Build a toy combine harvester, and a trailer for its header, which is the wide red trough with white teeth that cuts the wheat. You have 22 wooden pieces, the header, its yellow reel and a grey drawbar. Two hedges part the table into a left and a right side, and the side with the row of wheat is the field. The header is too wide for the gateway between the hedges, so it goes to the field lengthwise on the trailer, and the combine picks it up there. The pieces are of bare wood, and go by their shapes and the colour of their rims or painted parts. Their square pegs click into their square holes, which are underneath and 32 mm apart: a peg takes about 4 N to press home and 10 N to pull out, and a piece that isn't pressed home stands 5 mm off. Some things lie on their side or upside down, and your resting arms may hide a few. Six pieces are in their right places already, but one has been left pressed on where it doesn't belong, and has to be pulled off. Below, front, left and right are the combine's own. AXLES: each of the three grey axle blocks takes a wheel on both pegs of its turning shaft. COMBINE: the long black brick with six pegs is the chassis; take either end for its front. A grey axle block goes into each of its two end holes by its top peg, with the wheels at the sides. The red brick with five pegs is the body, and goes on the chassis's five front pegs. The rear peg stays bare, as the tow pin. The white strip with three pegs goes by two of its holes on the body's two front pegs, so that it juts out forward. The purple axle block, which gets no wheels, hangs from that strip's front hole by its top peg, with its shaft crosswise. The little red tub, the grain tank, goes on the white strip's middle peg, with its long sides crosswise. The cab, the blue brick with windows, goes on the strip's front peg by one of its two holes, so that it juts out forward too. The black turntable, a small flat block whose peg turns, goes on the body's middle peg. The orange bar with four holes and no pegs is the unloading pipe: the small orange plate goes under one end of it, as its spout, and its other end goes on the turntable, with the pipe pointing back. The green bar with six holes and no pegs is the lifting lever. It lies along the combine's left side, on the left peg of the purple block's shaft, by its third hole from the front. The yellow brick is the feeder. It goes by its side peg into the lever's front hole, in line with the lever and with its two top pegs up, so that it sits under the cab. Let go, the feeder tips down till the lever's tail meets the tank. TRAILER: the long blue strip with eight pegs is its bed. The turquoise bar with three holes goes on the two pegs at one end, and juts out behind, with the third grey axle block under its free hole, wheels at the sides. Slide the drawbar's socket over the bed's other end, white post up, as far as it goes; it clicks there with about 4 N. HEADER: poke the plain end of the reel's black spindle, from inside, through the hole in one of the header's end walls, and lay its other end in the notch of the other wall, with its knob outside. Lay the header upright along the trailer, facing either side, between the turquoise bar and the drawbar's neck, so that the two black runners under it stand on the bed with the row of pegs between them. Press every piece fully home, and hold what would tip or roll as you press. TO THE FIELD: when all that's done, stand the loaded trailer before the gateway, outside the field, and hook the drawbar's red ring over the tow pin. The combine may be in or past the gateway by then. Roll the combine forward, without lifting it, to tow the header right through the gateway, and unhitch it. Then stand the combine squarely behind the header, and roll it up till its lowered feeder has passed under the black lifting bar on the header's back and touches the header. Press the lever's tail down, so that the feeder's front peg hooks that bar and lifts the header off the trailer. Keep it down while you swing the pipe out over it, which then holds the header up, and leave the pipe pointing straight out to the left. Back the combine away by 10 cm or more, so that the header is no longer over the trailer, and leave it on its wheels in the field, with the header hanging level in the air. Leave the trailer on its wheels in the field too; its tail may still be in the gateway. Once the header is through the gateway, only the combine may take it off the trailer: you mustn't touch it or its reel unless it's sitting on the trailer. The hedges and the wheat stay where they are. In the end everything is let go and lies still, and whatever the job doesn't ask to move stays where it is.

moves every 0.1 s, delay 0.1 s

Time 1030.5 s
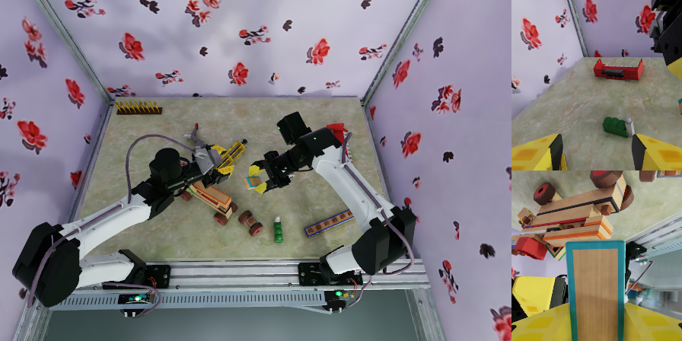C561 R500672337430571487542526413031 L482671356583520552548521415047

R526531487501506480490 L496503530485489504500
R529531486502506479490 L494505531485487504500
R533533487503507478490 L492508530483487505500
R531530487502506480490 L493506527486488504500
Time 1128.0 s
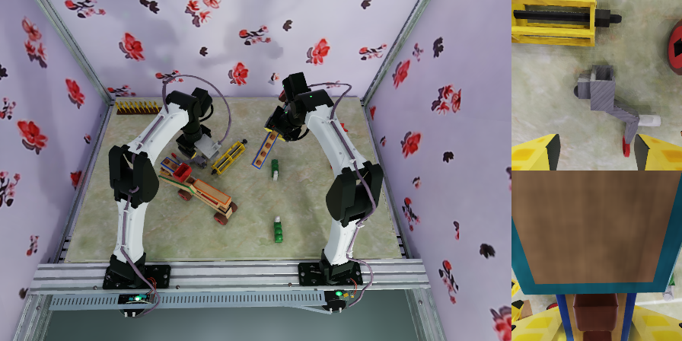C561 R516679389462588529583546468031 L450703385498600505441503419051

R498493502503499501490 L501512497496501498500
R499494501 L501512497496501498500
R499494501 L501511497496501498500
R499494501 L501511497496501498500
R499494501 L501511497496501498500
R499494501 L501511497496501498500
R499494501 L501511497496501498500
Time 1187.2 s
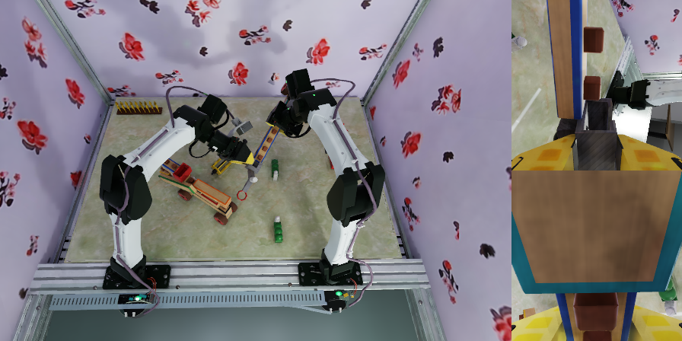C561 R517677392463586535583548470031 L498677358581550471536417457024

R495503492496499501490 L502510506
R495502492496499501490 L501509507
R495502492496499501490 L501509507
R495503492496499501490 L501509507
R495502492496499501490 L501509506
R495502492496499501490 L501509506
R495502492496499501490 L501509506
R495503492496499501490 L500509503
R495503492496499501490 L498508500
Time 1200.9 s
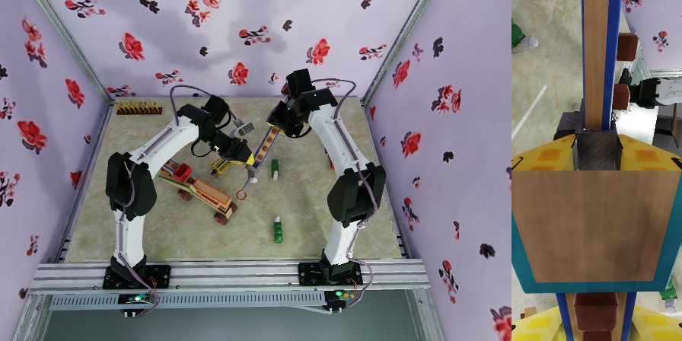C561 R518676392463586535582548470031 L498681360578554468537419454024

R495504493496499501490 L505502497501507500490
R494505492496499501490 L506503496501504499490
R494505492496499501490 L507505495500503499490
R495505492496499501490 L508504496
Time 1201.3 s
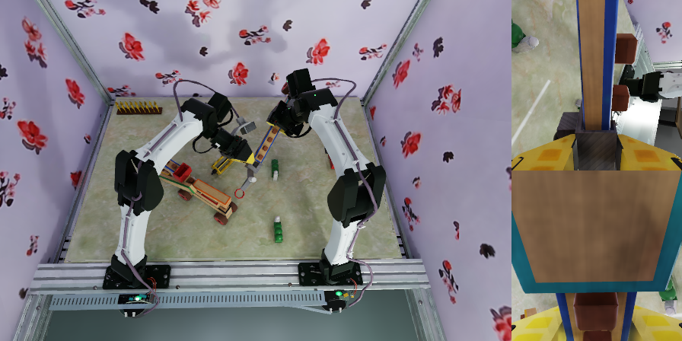C561 R518676392463586536582548470031 L498681360576555466536420452024

R494505492496499501490 L508504497
R494505492496499501490 L508503498500502498490
R495505492496499501490 L507502499501501497490
R494505492496499501490 L506502500502499496490
R494505492496498501490 L506501500502498496490
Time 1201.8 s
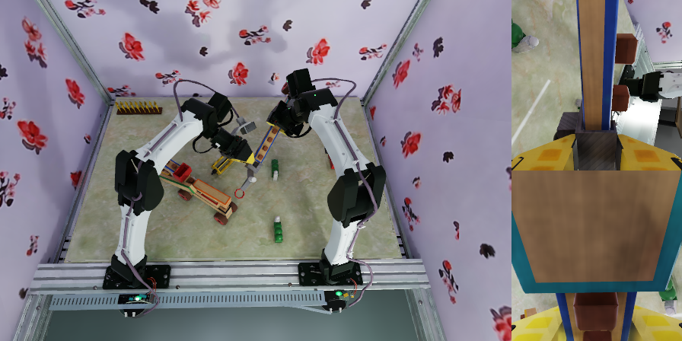C561 R518676392463586536583548470031 L499681360576555466536420452024

R494505492496498501490 L506501500502498496490
R492504491495499502490 L504498499502498497490
R492502491495499503490 L503497499502498498490
R492502491495499503490 L502497499
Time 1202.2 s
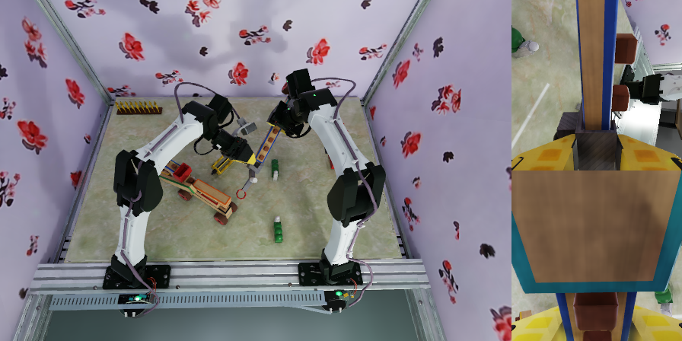C561 R518677392464586536584546471031 L499682361578554467535420451024

R492502491495499503490 L502496499
R492502491495499503490 L502496499
R492502490495499503490 L502496499
R492502490495499503490 L502496499
R492502491495499503490 L502496498
R492502490495499503490 L502496499
R492502490495500503490 L502496499
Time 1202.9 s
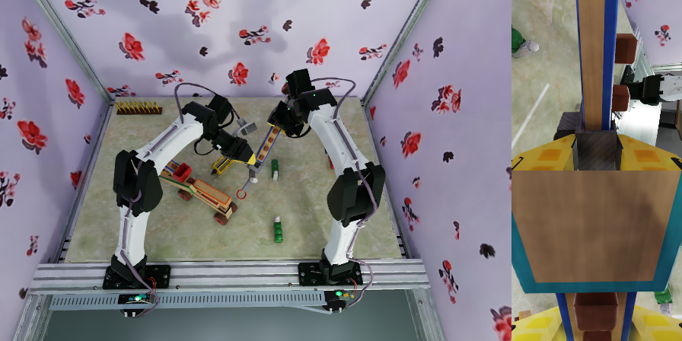C561 R518677393465586536584546471031 L500682361578554467535420452024

R492502490495500503490 L502496499
R492502490495500503490 L502496499
R492502491495500503490 L502496499
R492502490495500503490 L502496499
R494503491496499502490 L501496502504497496490
R497505492496499501490 L501496505506496495490
R496505492496498501490 L501495505508495493490
R496505491495498501490 L502494505509495493490
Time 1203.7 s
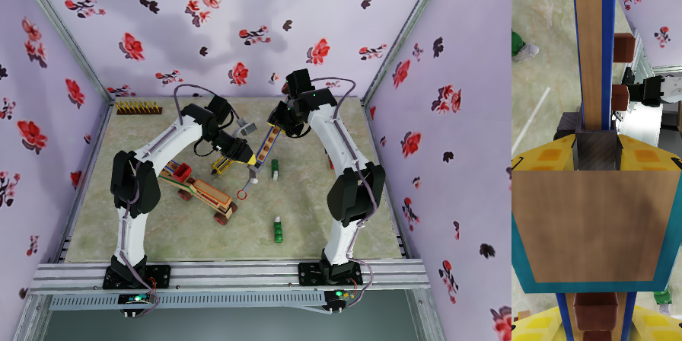C561 R518677393465586536584546472031 L500683360579553469534420450024

R495506489494499501490 L503493506507494494490
R494506488494499502490 L503491508505493495490
R494507488493499502490 L503490509502494497490
R494507487493499502490 L503489510501495498490
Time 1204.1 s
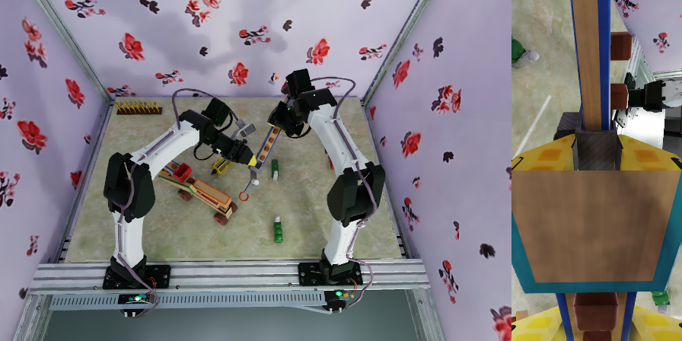C561 R518677393465586536585546473031 L500683360582551473533420449024

R494507487493499502490 L503488511503498499490
R494507487493499502490 L503488512504501499490
R494507488493500502490 L504489513506500497490
R495508487493500501490 L504491512508500495490
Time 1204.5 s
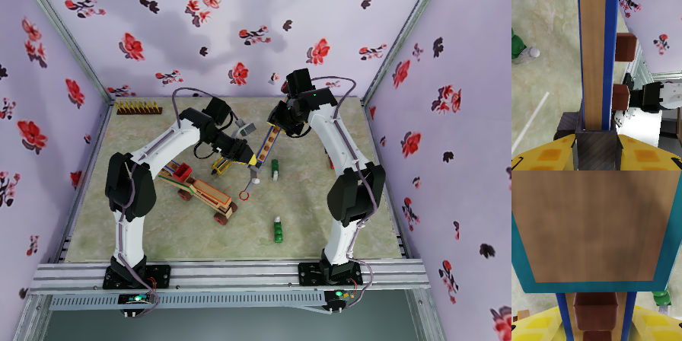C561 R519676393464586537584546473031 L500682361580552472535420452024

R495508488493500501490 L504491510507499495490
R495507490494500501490 L504492510506498496490
R496506492495500501490 L504493509505498496490
R497505494496501501490 L504494508504499496490
R497505494496501501490 L504493508504499496490
R497505494496501501490 L504493508504499496490
R497505494496501501490 L504493508504499496490
R497505494496501501490 L504493508504499496490
R497505494496501501490 L504493508504499496490
R497505494496501501490 L504493508504499496490
R497505494496501501490 L504493508504499496490
R497505494496501501490 L504493508504499496490
R497505494496501501490 L504493508504499496490
R497505494496501501490 L504493508504498496490
R497505494496501501490 L504493508504499496490
R497505494496501501490 L504493508504499496490
R497505494496501501490 L504493508504499496490
R497504495497500501490 L503496506503502497490
R497503495498499501490 L501499504501506498490
R496501497498499502490 L502499504499509499490
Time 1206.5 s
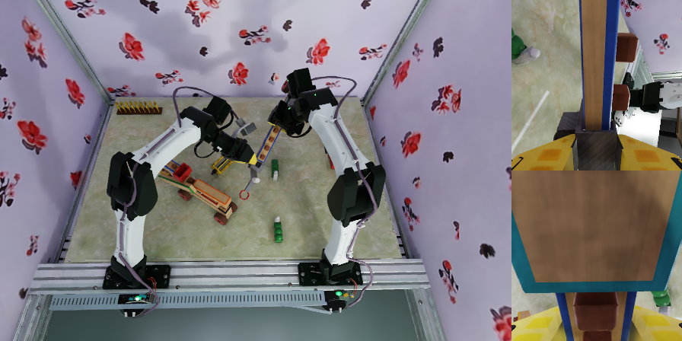C561 R519676393464586537584546473031 L500682361580553471535420452024

R494499498499499503490 L502500502497510499490
R490497498499499504490 L501501499496508498490
R486496497499498506490 L500503495495506496490
R485495497499498506490 L500502494495504495490
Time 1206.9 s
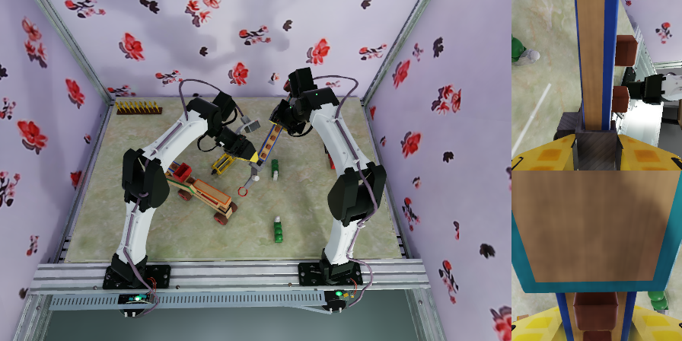C561 R520676394466586538584546472031 L501682363576554465533421449024

R484495498500498507490 L501501493494503496490
R485495496499499506490 L501503494495500498490
R486496495498499506490 L500506495495499499490
R488498494498498504490 L500504496497497498490
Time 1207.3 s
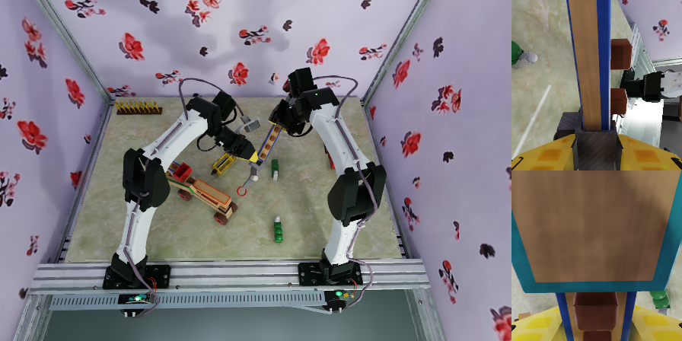C561 R519676394465586538584547473031 L501682363577553464530421447024

R489501492497498504490 L499502497498495497490
R489501491496498503490 L498500499501494496490
R490502489496498503490 L498498502502493495490
R491503489495498503490 L499496503502491496490
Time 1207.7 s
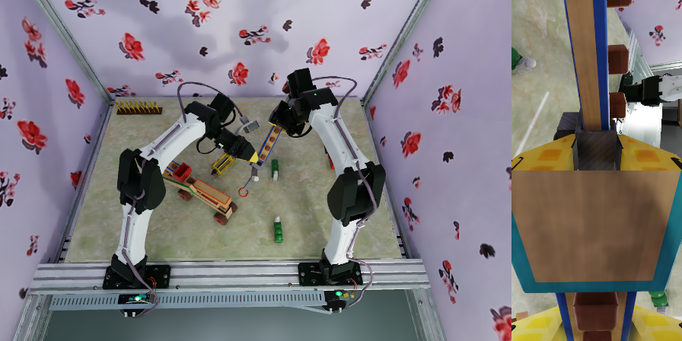C561 R519677393465586536585546472031 L502682363580550467528420447024

R492504489495498502490 L499495504502489497490
R492504489495498502490 L499494505502490497490
R493504489495498502490 L499495507502493497490
R495503492497499502490 L500496507502496499490
